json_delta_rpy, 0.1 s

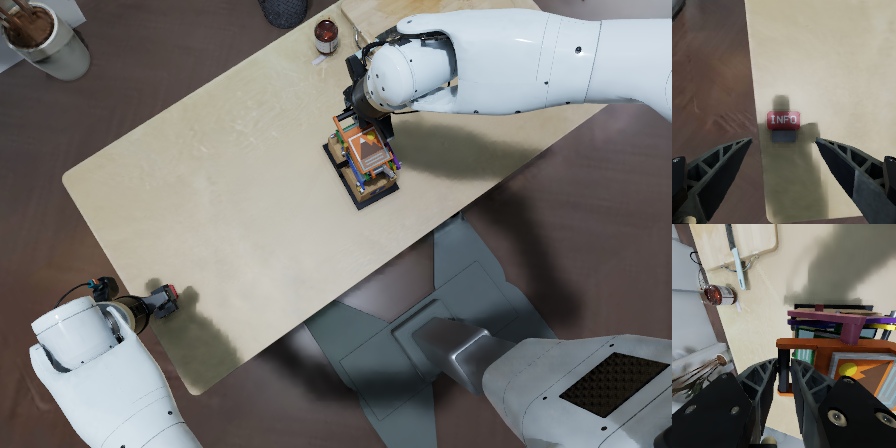R 570 14 197, 30 15 -94, -95 5 -30, 12. L 473 543 82, 16 -1 -99, -3 -100 0, 78. Camera 304 207 903, 14 -9 -99, -52 -85 0

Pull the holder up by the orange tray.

{"right": {"position": {"x": -0.5, "y": 0.0, "z": 6.4}, "rotation": {"roll": -0.1, "pitch": -1.2, "yaw": 0.0}, "grip": 0.00}, "left": {"grip": 1.00}}
